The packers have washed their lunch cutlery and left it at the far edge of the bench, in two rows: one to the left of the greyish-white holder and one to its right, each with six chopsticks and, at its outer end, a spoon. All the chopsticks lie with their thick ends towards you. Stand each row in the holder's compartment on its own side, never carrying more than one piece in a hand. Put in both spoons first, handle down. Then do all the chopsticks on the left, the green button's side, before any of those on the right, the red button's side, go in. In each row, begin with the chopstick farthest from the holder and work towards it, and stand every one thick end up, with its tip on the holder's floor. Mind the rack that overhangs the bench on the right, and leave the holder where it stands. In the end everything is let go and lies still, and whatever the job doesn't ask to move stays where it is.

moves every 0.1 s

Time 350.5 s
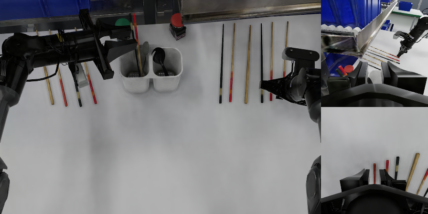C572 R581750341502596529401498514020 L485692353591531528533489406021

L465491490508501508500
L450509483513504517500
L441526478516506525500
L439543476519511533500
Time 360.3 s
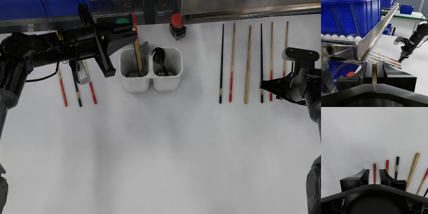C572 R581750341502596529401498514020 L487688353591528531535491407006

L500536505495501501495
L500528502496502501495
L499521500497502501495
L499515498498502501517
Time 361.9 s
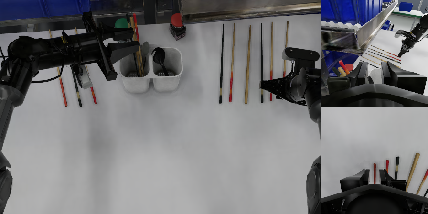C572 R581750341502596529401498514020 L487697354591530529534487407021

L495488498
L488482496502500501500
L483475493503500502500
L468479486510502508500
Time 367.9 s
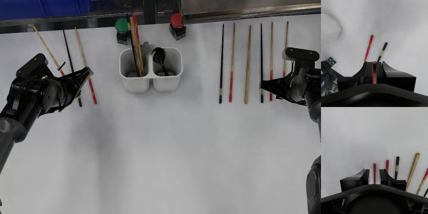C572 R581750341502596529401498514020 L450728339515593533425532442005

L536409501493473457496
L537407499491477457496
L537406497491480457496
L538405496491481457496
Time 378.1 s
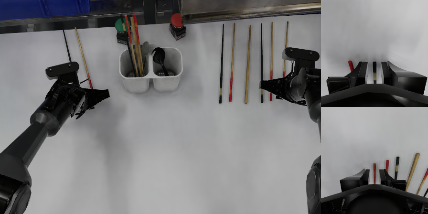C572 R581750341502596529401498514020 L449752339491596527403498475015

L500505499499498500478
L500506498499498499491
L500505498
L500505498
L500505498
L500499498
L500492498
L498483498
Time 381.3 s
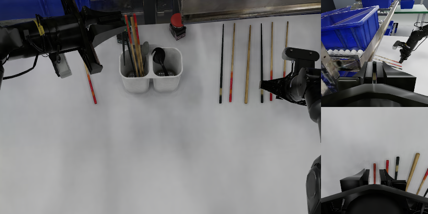C572 R581750341502596529401498514020 L483666347588533534535505406005

L506468493502502489496
L506469492502502490496
L506469492502502490496
L505473493502502491496
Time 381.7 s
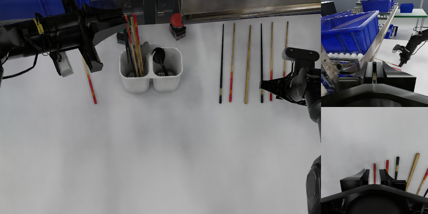C572 R581750341502596529401498514020 L483663347589529535535504406005

L504479493502501493496
L502485494501501496496
L501491496
L500497499
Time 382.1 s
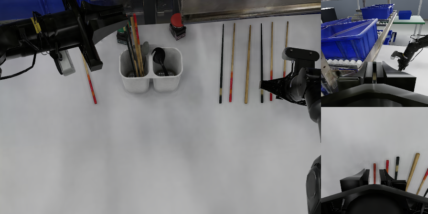C572 R581750341502596529401498514020 L484658346591524534534503406005

hold
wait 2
L500511502499500500496
L500522505497500500496
L500535509496500500496
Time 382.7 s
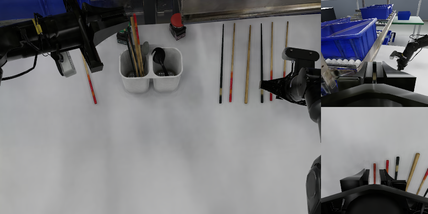C572 R581750341502596529401498514020 L485660346591524533534502406005

L499542512495500501496
L499549515494500501496
L498554517493500501496
L498556517492500501496
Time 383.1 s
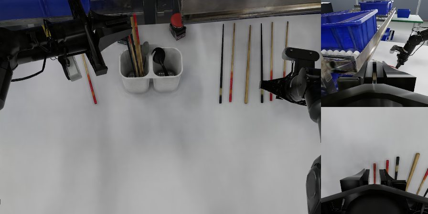C572 R581750341502596529401498514020 L485673349591526531533497406005

L497555515492500501496
L498550512493500501496
L497546510494500501496
L497539508495501501496
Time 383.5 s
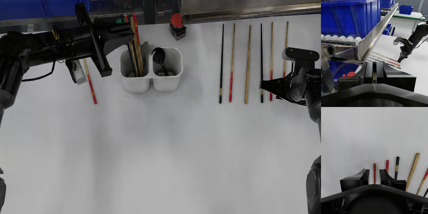C572 R581750341502596529401498514020 L485686353591528531535492407005

L497534506495501501496
L498526503496502501496
L498520500497502501496
L498514498498502500518
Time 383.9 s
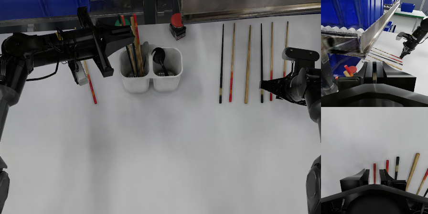C572 R581750341502596529401498514020 L485693355590530531535489407007

L498510497498502500518
L498509497498502500512
L498509497
L498509497
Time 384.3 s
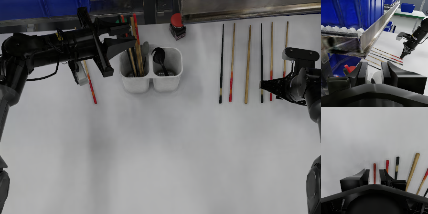C572 R581750341502596529401498514020 L485693355590530531535489407021

L498508496
L499507496
L500505496
L501502496
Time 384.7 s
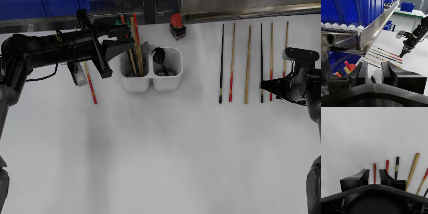C572 R581750341502596529401498514020 L484695355591530530535488407021

L501501497
hold
hold
L498494499
L495489498
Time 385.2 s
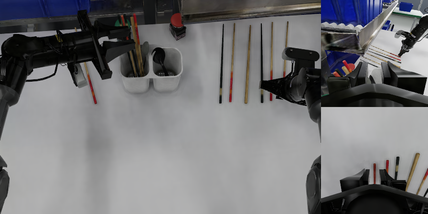C572 R581750341502596529401498514020 L484695354591530529534487407021

L488484495501500501500
L483478493502500503500
L470485487507501509500
L459495482510502514500
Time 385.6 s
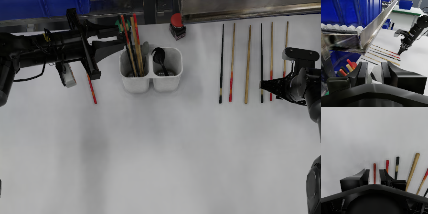C572 R581750341502596529401498514020 L478691352590533529533491406021

L448517473515506524500
L442534468518509532500
L449552467520515541500
L457563470521519546500
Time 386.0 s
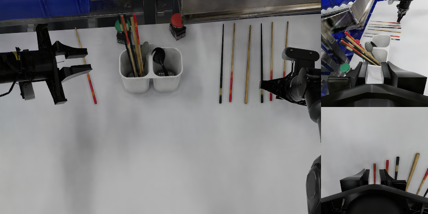C572 R581750341502596529401498514020 L460701341578557527520518404021

L469569478520521549500
L476571487519522550500
L482567494519523550500
L483563498519525550500
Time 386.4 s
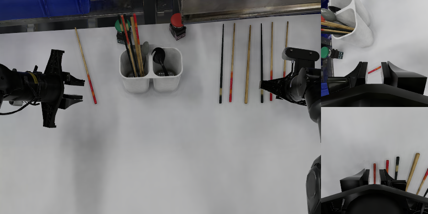C572 R581750341502596529401498514020 L454721334549585521480535408021

L484555501520527550500
L484548503521529549500
L490541506521533548500
L495536510521535546500
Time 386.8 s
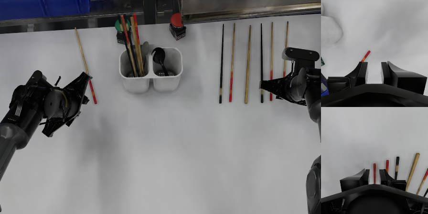C572 R581750341502596529401498514020 L452735330513596526437528428021

L504529518520536542500
L511525525519535538500
L514519530517530531500
L515513532516526526500
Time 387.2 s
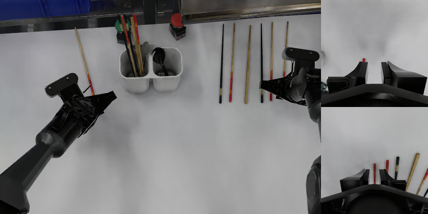C572 R581750341502596529401498514020 L455745332489593536412507454021

L513505531514521518500
L511500529513517514500
L507496524511513509500
L506494520509511506500
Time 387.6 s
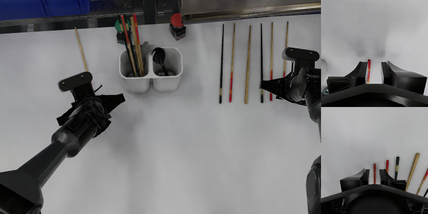C572 R581750341502596529401498514020 L457747336483589542407500463021

L505493517508509505500
L505493516507509505500
L505493516507509505500
L505494516507509505500
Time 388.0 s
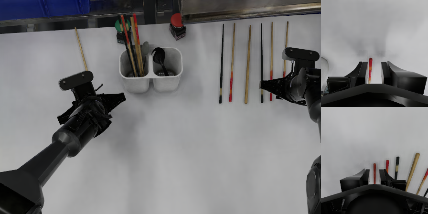C572 R581750341502596529401498514020 L458747337484588544407501464021

L504494514506508505500
L502495510505507504500
L499496507504505503500
L498497505502503502500
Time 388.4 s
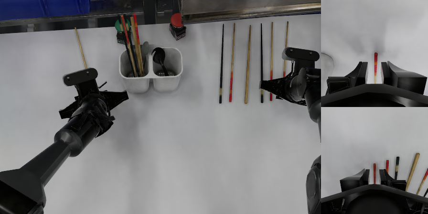C572 R581750341502596529401498514020 L459746340484586549405500470021

L498499502
L497500500
L498500499
L498500499
L498500500
L498500500
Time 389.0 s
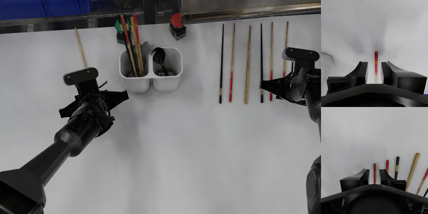C572 R581750341502596529401498514020 L459746340484585550404499471021

L498500500
hold
L498504498
L498508497
L498513497
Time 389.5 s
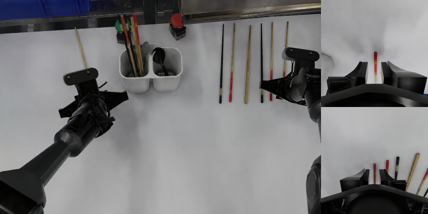C572 R581750341502596529401498514020 L458746340484585550404499471021

L499517497
L500518498
L501517498
L501514499
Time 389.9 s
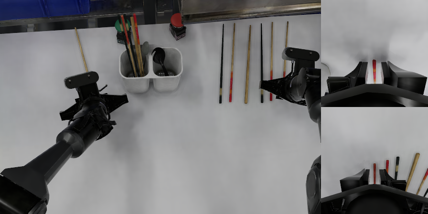C572 R581750341502596529401498514020 L458750340484585550404499471021

L500511498
L500507498
L499506497
L499506497499499500479
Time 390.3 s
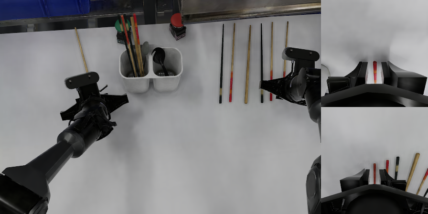C572 R581750341502596529401498514020 L458751340484585550404499471015

L499507497499499500479
L500507497499499500492
L499506497
L500506497
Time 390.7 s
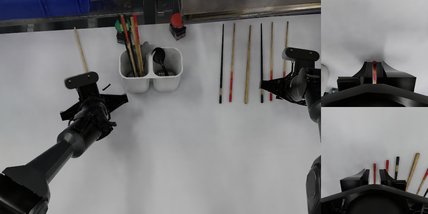C572 R581750341502596529401498514020 L458751341484585551404499470005

L500506497
L500499497
L500493497
L499484495499499500496
L499474493
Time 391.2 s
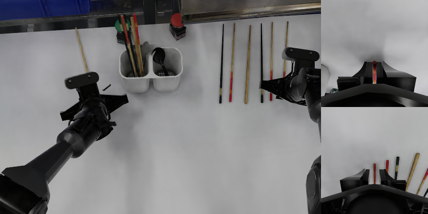C572 R581750341502596529401498514020 L458751340484585550404499471005

L496463483502491500496
L493454475504486501496
L492439467508478497496
L491428464510473493496
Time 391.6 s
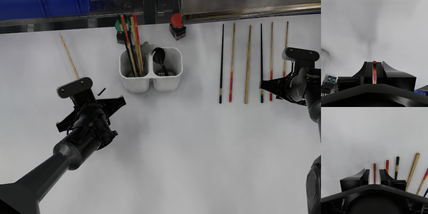C572 R581750341502596529401498514020 L457738331477584549410502456005

L498419471508471481496
L504416478505472471496
L513419492501477460496
L518420503499481454496
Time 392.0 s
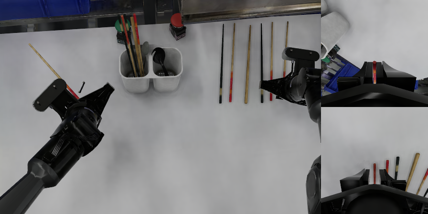C572 R581750341502596529401498514020 L458714325489588547434529431005

L516421513498485450496
L515421516498488449496
L512420514498488448496
L510418510497487447496
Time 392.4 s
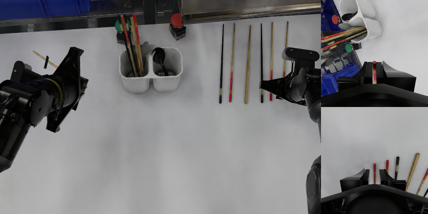C572 R581750341502596529401498514020 L459693329527586543471549418005

L511419506495486446496
L513420503493486445496
L518422505491487444496
L523423507490488443496
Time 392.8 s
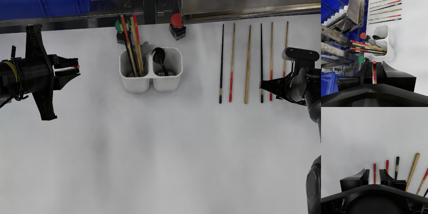C572 R581750341502596529401498514020 L460675331560568542514543411005

L526432513491490445496
L527442519490492447496
L523458521490495455496
L519469520490496461496
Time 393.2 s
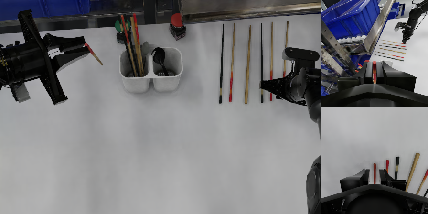C572 R581750341502596529401498514020 L467665335580542542537520409005

L514476514492498470496
L511478509494499476496
L508478505497499482496
L506477503499499485496
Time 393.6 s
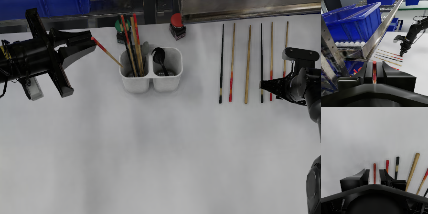C572 R581750341502596529401498514020 L469666338585534540540508409005

L505476502500499487496
L504476502501499488496
L504476502501499488496
L504476502501499488496
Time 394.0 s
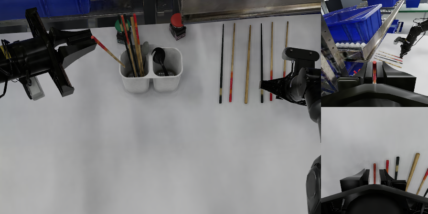C572 R581750341502596529401498514020 L469665338586532541541506409005

L504478501501500489496
L504482500501500492496
L503486500501500494496
L502490500501500496496
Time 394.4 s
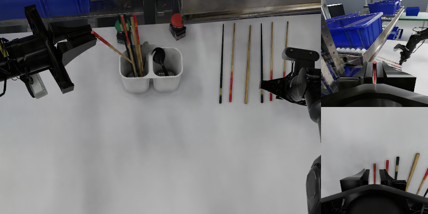C572 R581750341502596529401498514020 L470662339587526541542503409005

L501493499
L501496499
L501498499
hold
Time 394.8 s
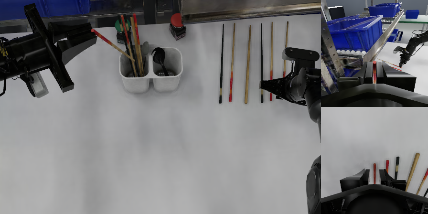C572 R581750341502596529401498514020 L470661339588525542542503409005

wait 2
L502510504498500501496
L504520508496500502496
L506531512494500503496
L509539514493501504496
L511544514492501505496
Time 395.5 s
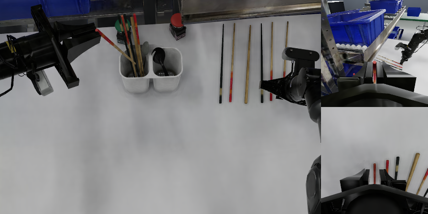C572 R581750341502596529401498514020 L471669343587528541543498410005

L511546514492502506496
L511545514492502506496
L511543513492502505496
L511538510493501505496
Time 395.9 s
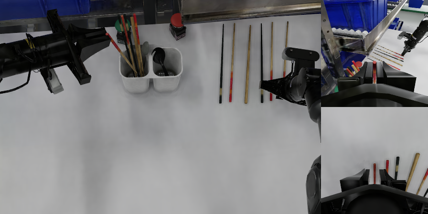C572 R581750341502596529401498514020 L474683348585536538543492410005

L511535508493501504496
L509528506494502504496
L508523505495502504496
L506516501497502503496
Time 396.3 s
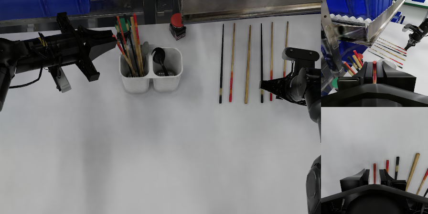C572 R581750341502596529401498514020 L476693352584541536544488411005

L506510498498502503496
L505504496499502502518
L504501495500502502518
L503499494500502501512
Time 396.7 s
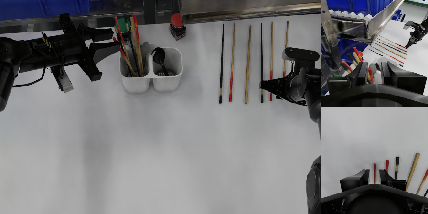C572 R581750341502596529401498514020 L476695353584542536544487411021

L503499494
L504499494
L503499494
L503499494
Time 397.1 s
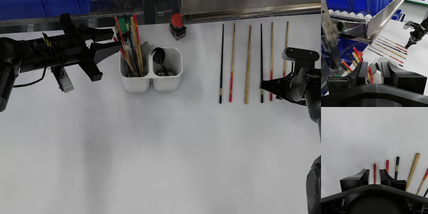C572 R581750341502596529401498514020 L477695353584542535544488411021

L502499495
L502499495
L501498496
L501498497
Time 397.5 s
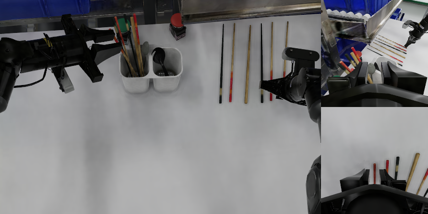C572 R581750341502596529401498514020 L477695352584543535543488411021

L500498498
hold
hold
R500504499 L497495499
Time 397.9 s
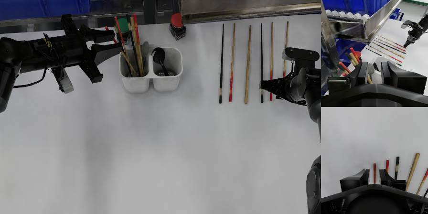C572 R581750341502596529401498514020 L477695352584543534543488410021

R500508498 L494489498
R500513498 L488484497
R500517498 L481480497500498500500
R500519498 L463483498500494500500
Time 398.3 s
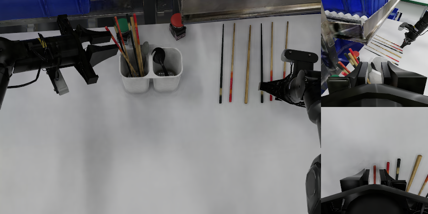C572 R581753341502596529401498514020 L474691349584543533542487410021

R500518499 L448489499500490501500
R500514499 L430498498500486501500
R500511499 L418504496500483501500
R500509498 L417507494500483500500
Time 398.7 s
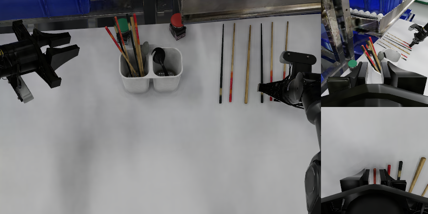C572 R581755342502595530401498514020 L452688347577544545556487418021

R499508497 L420506494501483500500
R499508497499500500480 L434506495501485499500
R500509496499500500480 L446506495501487499500
R500502496499500500493 L463506498501491499500
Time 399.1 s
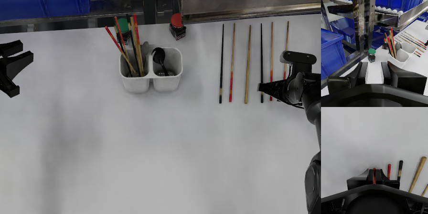C572 R581755342502595531401498514004 L431689344569544558568488428021

R500495495 L474506500501493499500
R497485496499501502500 L485506503500496499500
R494476496500503503500 L491506504
R479464499505510511496 L494506504
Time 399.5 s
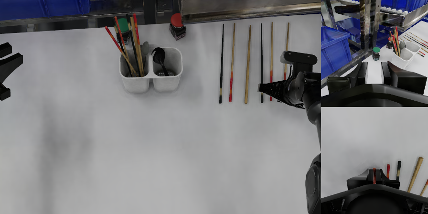C572 R580753341501595530401497516004 L427689343567544560571489430021

R466455503510518518496 L495506504
R450444503509527529496 L496506504
R440437501507532536496 L497506504
R436430498501532540496 L497506504
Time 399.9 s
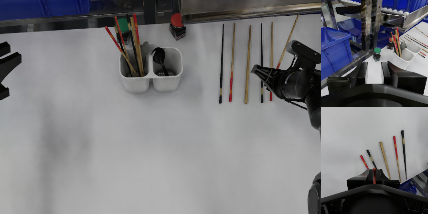C572 R565736342485590540415468542004 L426689343566543561571489431021

R436426496497530542496 L498506503
R437422495493527543496 L499504502
R438418496492524543496 L500502501
R439415496490522542496
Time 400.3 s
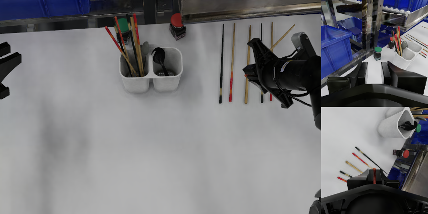C572 R546713342462582543453443567004 L426690344566543561571488431021

R439414496490520542496
R440413496489519543496
R441411497489518545496
R441409497486517548496
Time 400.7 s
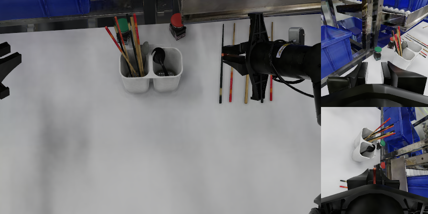C572 R529689343442567546497442581004 L426690344566543561571488431021

R440408498485516550496
R440415499482512550496
R441423500480509550496
R448443504481505544496
